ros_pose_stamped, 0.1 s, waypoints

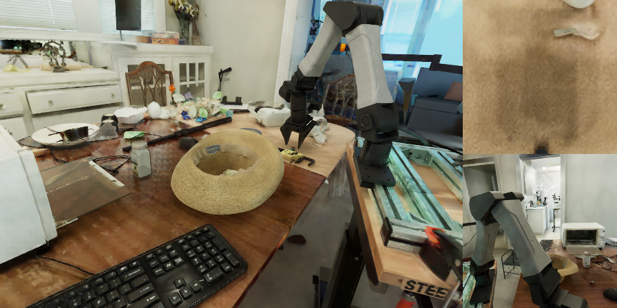R 216 -279 30, -12 -32 -94, -92 38 -1, 51. Camera 169 671 389, 27 -87 -41, -95 -32 5
pose: {position: {x: 0.2162, y: -0.2786, z: 0.0303}, orientation: {x: 0.546, y: -0.819, z: 0.102, w: 0.141}}
gripper: {position: 0.0511}

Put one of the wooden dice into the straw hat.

pose: {position: {x: 0.2136, y: -0.2774, z: 0.0203}, orientation: {x: 0.549, y: -0.818, z: 0.097, w: 0.142}}
gripper: {position: 0.0518}
